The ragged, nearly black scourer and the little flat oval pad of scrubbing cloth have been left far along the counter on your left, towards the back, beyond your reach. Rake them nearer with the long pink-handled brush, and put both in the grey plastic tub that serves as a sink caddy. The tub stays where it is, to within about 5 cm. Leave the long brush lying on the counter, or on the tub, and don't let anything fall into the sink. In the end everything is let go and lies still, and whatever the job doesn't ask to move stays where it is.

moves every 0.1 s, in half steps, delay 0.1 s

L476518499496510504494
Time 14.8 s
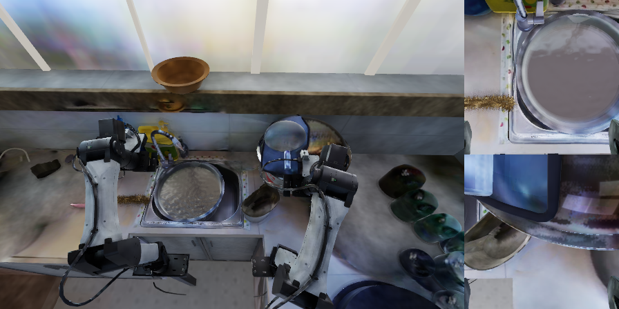C552 R555646328498588547600503498098 L416647351499589546600501501098

L452538496492520506494
L442550497488528507500
L444554501488536505493
L444552503490540506493
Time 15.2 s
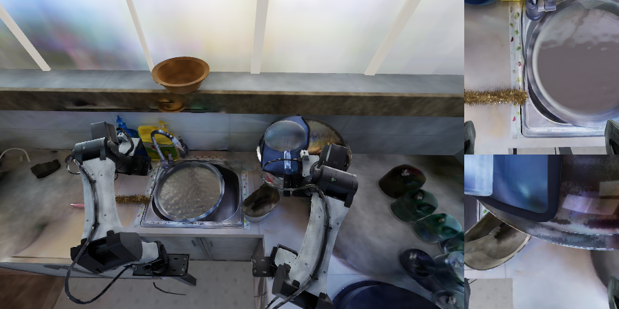C552 R555646328498588547600503498098 L409652349498591541600503498093

L446550501490540506500
L446550501492542508494
L444552501492544508494
L444550501492542506500
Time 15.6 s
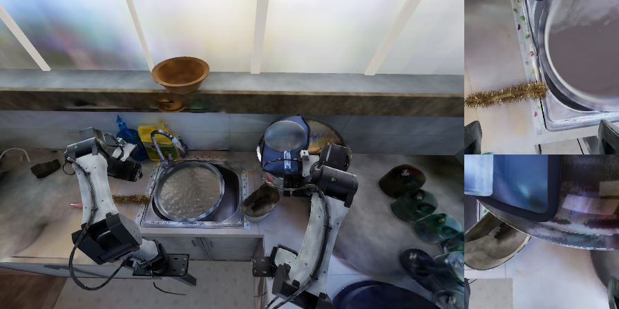C552 R555646328498588547600503498098 L397661348501594533598506480082

L442552501490542506493
L440554501490542506493
L440550503492540506500
L436548503494538508494
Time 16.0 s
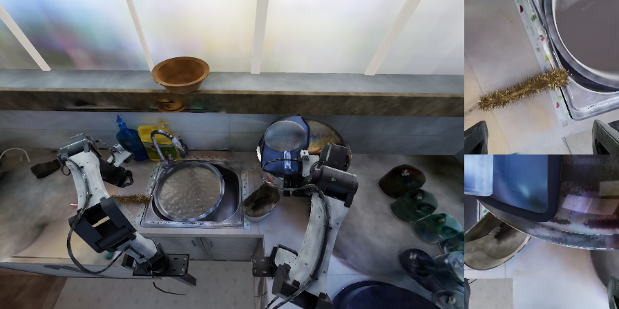C552 R555646328498588547600503498098 L387671348504597524593505462075

L432546503494538510494
L432542501493538512500
L428542501491538512493
L422540502491538514493
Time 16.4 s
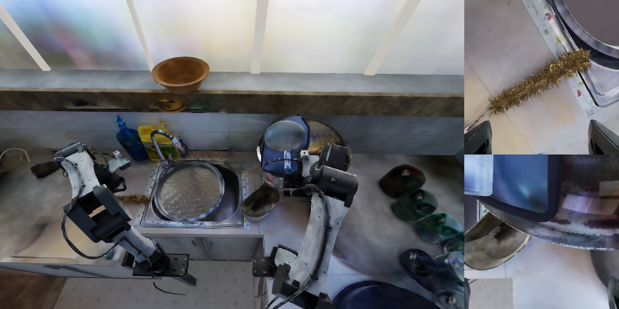C552 R555646328498588547600503498098 L379679347507598518586503449069

L422538502493536514500
L420540500491536514494
L420540500491536514494
L420538500491536514500
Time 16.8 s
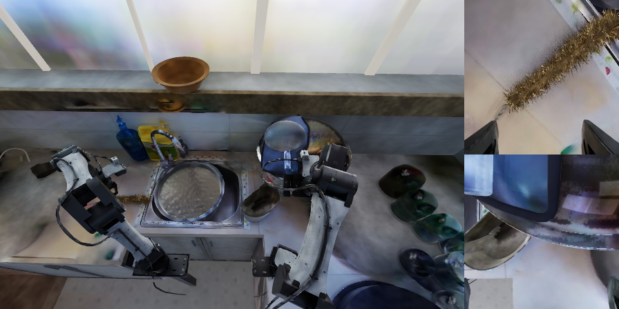C552 R555646328498588547600503498098 L367689346505599509574502433059

L420542498489536514493
L420542498491536514493
L424540498491532514500
L444524497494524510500
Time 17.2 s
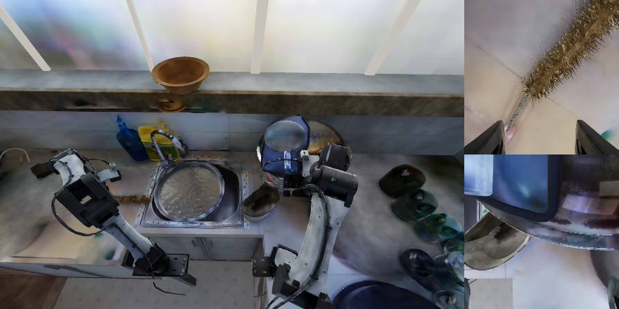C552 R555646328498588547600503498098 L356697346502600503562501422051

L450518500494522510494
L452514502496520510494
L452518502496516508500
L456518498496514506500
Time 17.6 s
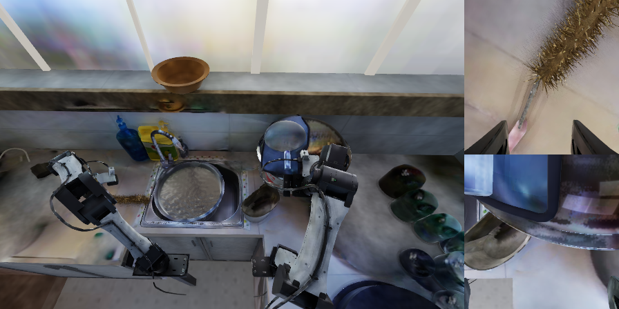C552 R555646328498588547600503498098 L350701346499600499553499415046

L462514500498512506500
L466510502500510506500
L468508502500508506500
L468508502500508506500
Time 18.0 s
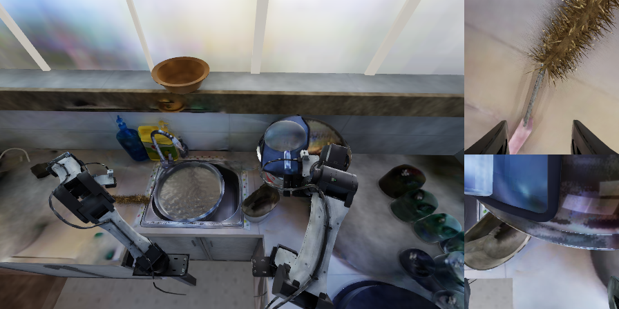C552 R555646328498588547600503498098 L346704345498600496548498412046

L468508500500508506500
L472508501500506506500
L476504501500504504500
L480500503
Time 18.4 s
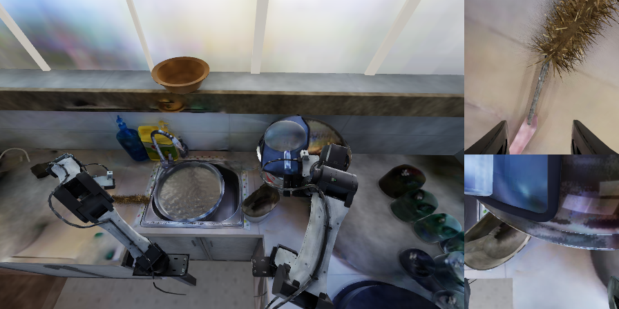C552 R555646328498588547600503498098 L344706345496600495545498411046

L482500503
L486500501
L486500501
L488500499
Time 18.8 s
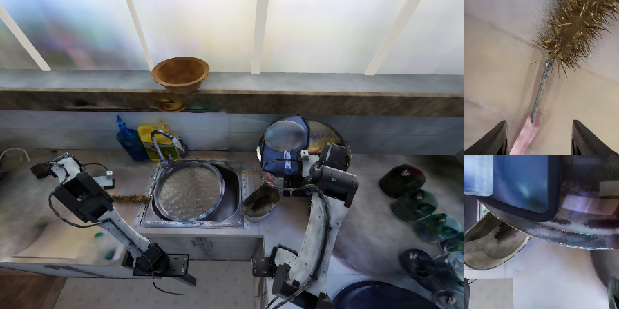C552 R555646328498588547600503498098 L343706345496600496544498410046

L490500500
L494500500
hold
hold
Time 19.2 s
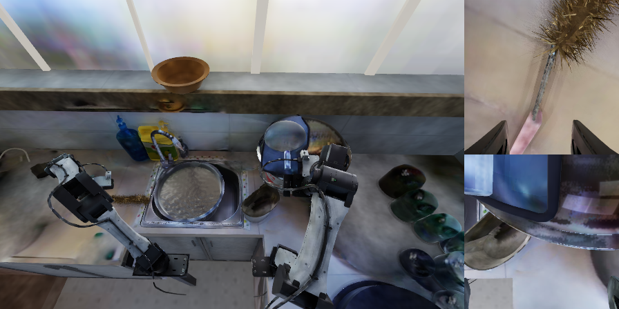C552 R555646328498588547600503498098 L342706345495600496544498410046

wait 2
L500524498500502502494
L502546496500502502494
L513554489496502498494
L521554483494502496490
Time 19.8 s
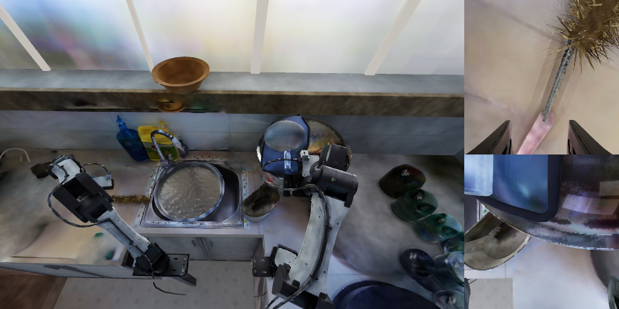C552 R555646328498588547600503498098 L340709347492600498544502410039

L515548487494502498492
L517544487494502496500
L517540487494502496500
L519534487494502496500
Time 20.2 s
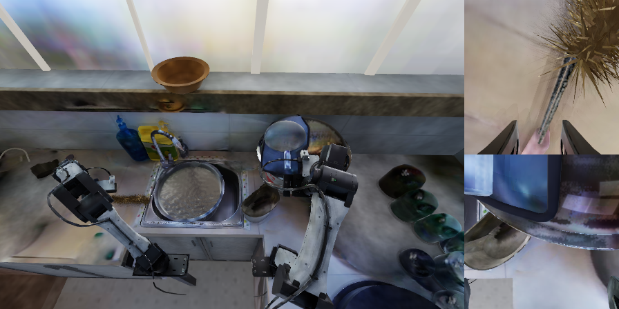C552 R555646328498588547600503498098 L340715346492600498543502410031

L519532489494500496500
L516530491496500496500
L516532491496500496500
L518534491496500494500
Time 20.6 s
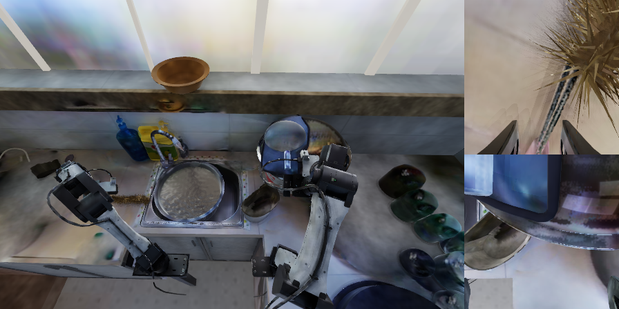C552 R555646328498588547600503498098 L340717346491600497543502410031

L518534491496500494500
L516528491496500494500
L516524491496500494500
L517522489494500494494
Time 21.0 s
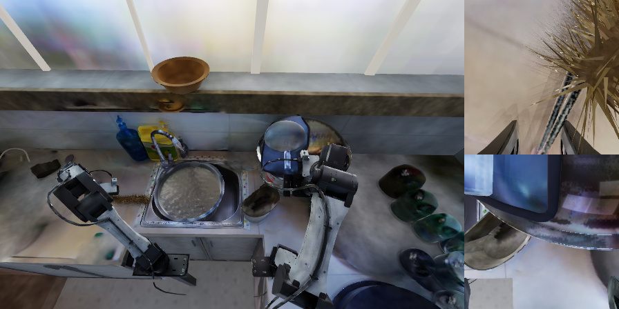C552 R555646328498588547600503498098 L340719346491600497543502410031

L517520489494500494494
L517520489496500496488
L516520491496500496488
L514516491496500496488
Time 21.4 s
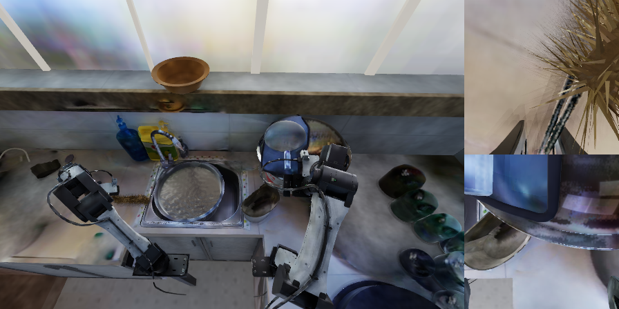C552 R555646328498588547600503498098 L341720346492600498543502410021

L512516493494502496491
L510516494496502496493
L510514494496502498494
L510514494496502498495
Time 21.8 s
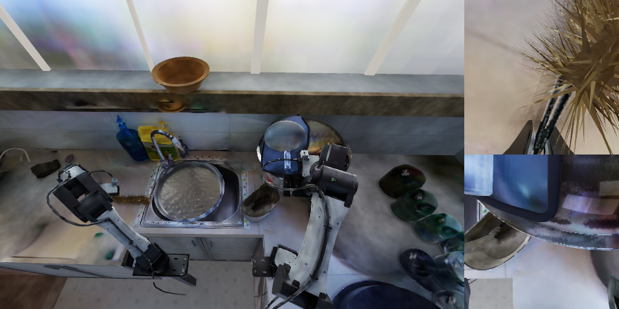C552 R555646328498588547600503498098 L341720345492600498543501410010

L510516494494502498495
L510516494494500498504
L510514494
L508514492
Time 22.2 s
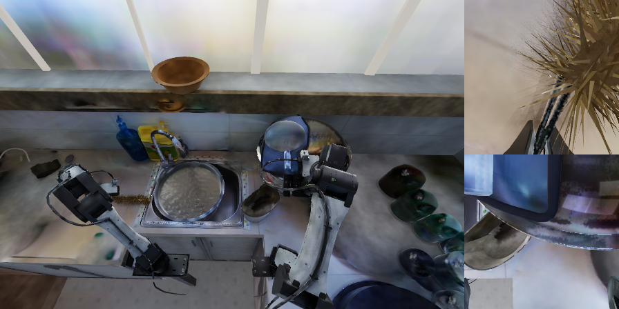C552 R555646328498588547600503498098 L341720345492600498543501410009

L508514492
L508514492
L510514494
L510514494
L510516494
L508514492
L508514492
L508514492
L510514494
L510516494
L502492494496496496500
L496470494496492494500
L486458495500478494500
L466448500506462500504
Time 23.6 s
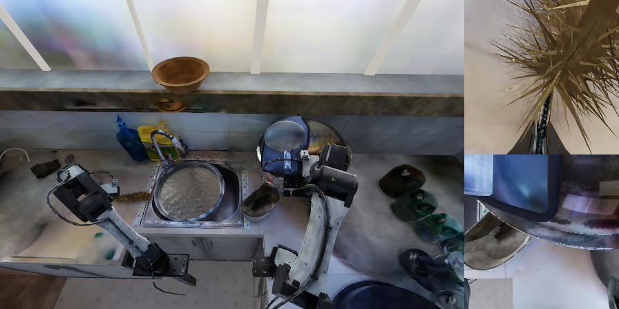C552 R555646328498588547600503498098 L343719344496600494543497410006

L460442500510450504504
L462440502512444507500
L470450505512442505500
L476460507512440505500
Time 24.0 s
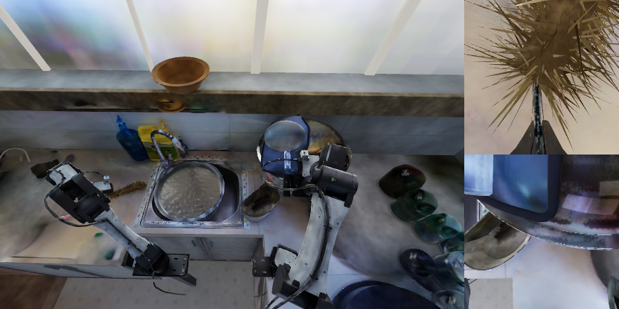C552 R555646328498588547600503498098 L339714340499600493562495421004

L480470507510440502500
L484474507510438502500
L484476509512438505500
L484476509512438507500
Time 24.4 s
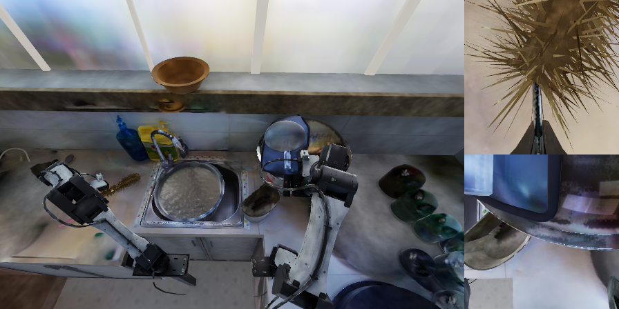C552 R555646328498588547600503498098 L337713339500600492581495441004

L484474509512438505500
L484476509512438505500
L482476509512436505500
L484476509510436504500
